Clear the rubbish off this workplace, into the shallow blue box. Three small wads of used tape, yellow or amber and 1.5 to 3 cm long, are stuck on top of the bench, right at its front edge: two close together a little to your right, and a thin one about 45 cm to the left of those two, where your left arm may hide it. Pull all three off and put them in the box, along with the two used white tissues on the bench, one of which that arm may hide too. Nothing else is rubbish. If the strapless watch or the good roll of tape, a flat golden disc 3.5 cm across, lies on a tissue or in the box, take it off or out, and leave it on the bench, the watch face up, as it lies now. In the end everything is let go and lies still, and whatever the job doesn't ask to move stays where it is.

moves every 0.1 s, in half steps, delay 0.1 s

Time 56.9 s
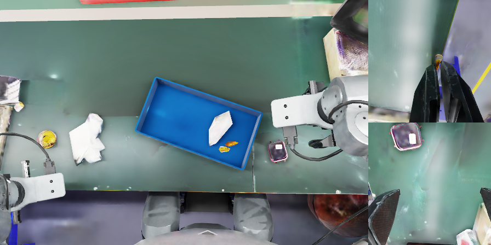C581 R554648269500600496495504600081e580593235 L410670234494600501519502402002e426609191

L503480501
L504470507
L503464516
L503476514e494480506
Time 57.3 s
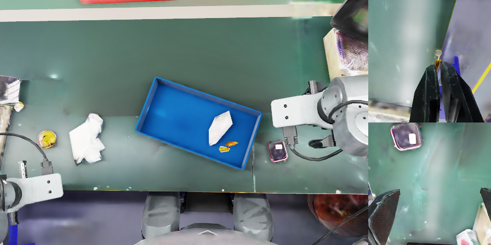C581 R554648269500600496495504600081e580593235 L410667235494600502519503402002e426608191

L503488508e495484504
L504496505
L504498507
L502498506
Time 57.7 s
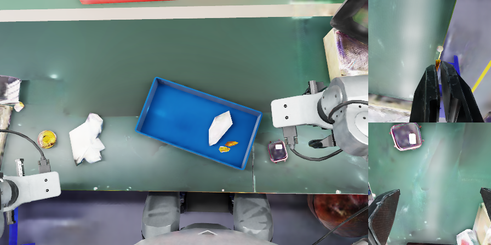C581 R554648269500600496495504600081e580593235 L410665235495600501519502402002e425606191

L502498506
L501500504
hold
hold
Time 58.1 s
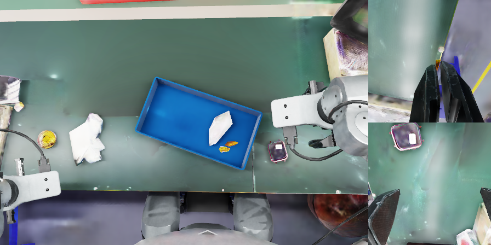C581 R554648269500600496495504600081e580593235 L410665236495600502519502402002e425606191

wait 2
L523492511501506497498
L546482525500510494498
L564476533501514489498
L568476534501516489498
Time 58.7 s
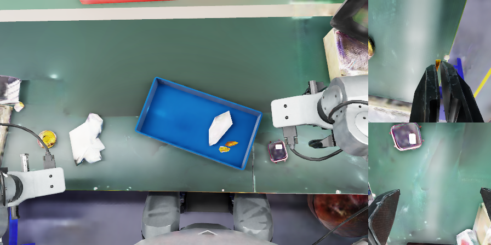C581 R554648269500600496495504600081e580593235 L417662241499600504513504401002e424604194

L569480530499516490498e489474529
L569480530499516490498e487468536
L571482529498514488498
L572484533499512485498
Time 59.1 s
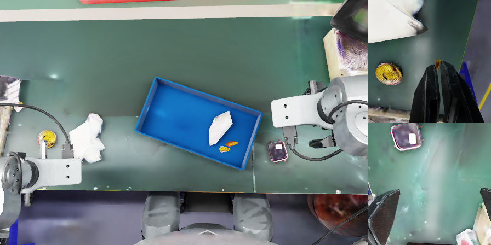C581 R554648269500600496495504600081e580593235 L428658246504600503504503400002e422601200

L570486532500514487498
L568488528497514486498
L570490525497514486498e499462555
L570492525496514489498e503458560
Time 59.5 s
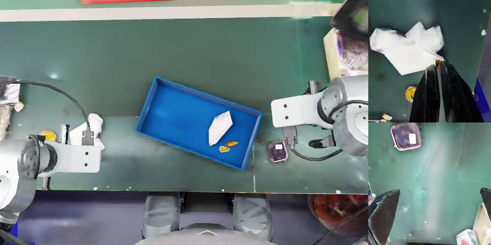C581 R554648269500600496495504600081e580593235 L440654254511599505494505400002e421599208

L570498521494514487498
L569504517493512485498
L564514508487512487498
L559512512489514493498
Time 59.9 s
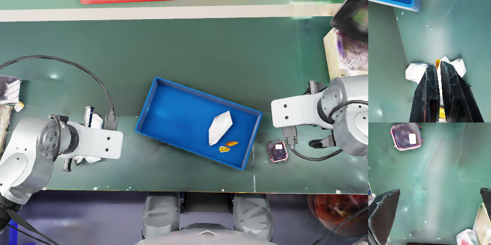C581 R554648269500600496495504600081e580593235 L455652261523597503484507401002e423601220

L559506525494516496498
L556508528497516497498
L557512532499514496498e525524557
L558516533500514494498e527516556
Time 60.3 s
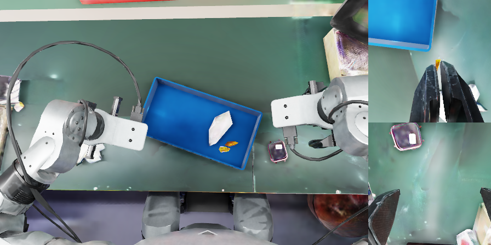C581 R554648269500600496495504600081e580593235 L467653267527596500475507403002e427610230

L556530530498514494498
L556542528497514492498
L540554525501512496498
L524556521504508499498
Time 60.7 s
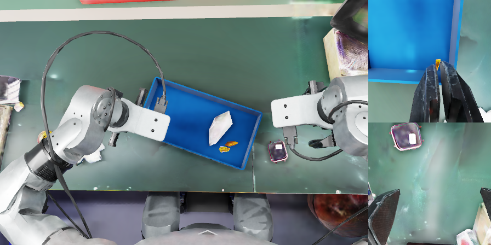C581 R554648269500600496495504600081e580593235 L475660270531595495469505405002e431613236

L511540515506506500498
L506516511506504500516e504498507
L505500509504504501516e501490508
L508496506504504499511
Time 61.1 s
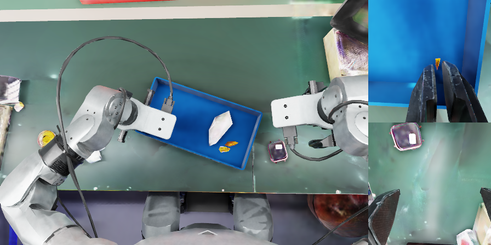C581 R554648269500600496495504600081e580593235 L476666271530595496468506405015e433616237

L508494506
L508492506
L506492504
L506494504
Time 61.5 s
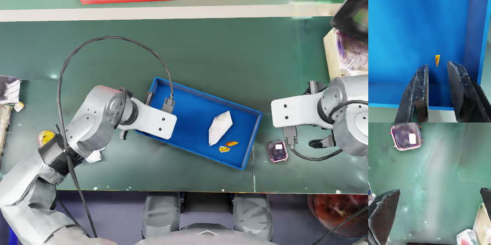C581 R554648269500600496495504600081e580593235 L476666272531595496467507406016e433615237

L503466503
L503440503
L496438499500500500540
L491454497498498501540
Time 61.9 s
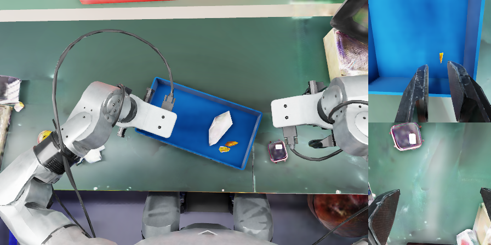C581 R554648269500600496495504600081e580593235 L476658272531595498466509406031e432612238

L491476497498498501540
L497488499499500498531e494484500
L500496500499500498519e496488501
L499500498500500500507
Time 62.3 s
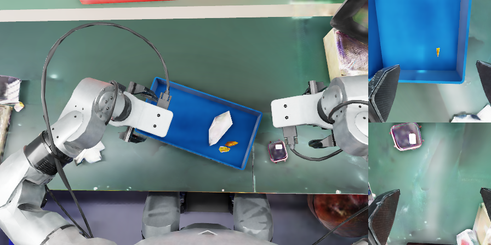C581 R554648269500600496495504600081e580593235 L475655272531595497466508406080e431610238

hold
hold
hold
hold
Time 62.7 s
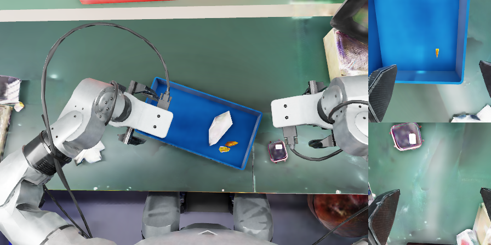C581 R554648269500600496495504600081e580593235 L475655272531595497466508406081e430608237

L478500497504512505500
L457502491508526510500
L445502487511538513500
L446502484511542513500
L446502484511542513500
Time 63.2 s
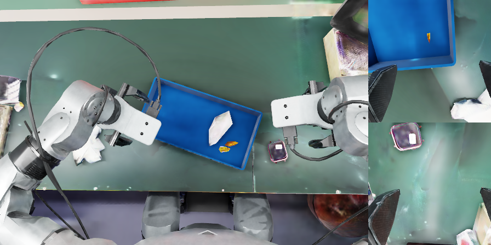C581 R554648269500600496495504600081e580593235 L467655270524597497450510414081e428606234

L446502484511542513500
L445500487511542513500
L445500487513542513500e489468479
L445502487513540513500e490468478
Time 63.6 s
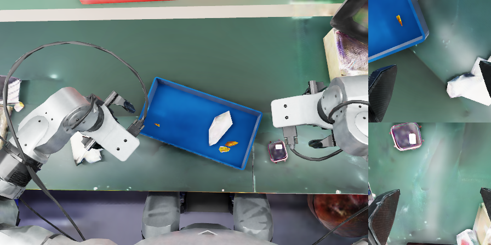C581 R554648269500600496495504600081e580593235 L457655268515599499430510429081e425601229

L443506481509540514500
L446508482509540514500
L443508481509540514500
L446508482509538514500
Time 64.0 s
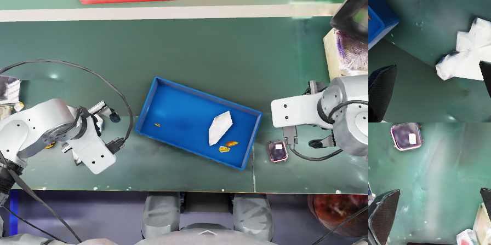C581 R554648269500600496495504600081e580593235 L445656265506600505413508452081e424596225

L451506487506532513500
L459506491505526509500
L474504492502516506500
L476506491502512506500
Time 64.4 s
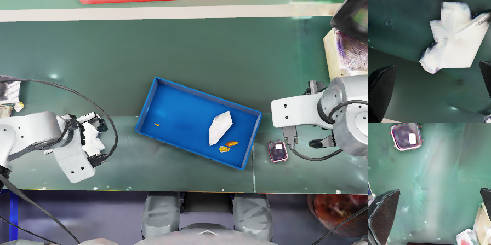C581 R554648269500600496495504600081e580593235 L440657264502600508406505465081e423594224

L479506494502510506500
L477506493502510506500
L479506494502510506500
L478506492502510506500
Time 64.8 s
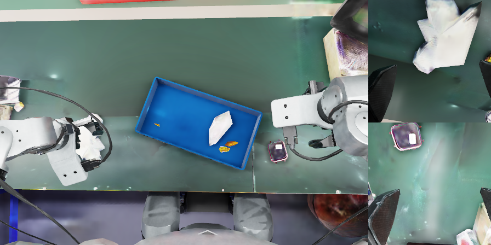C581 R554648269500600496495504600081e580593235 L437657263500600510404503473081e423594223

L478506492502510506500
L479504494501508504500
L486504496
L492502496
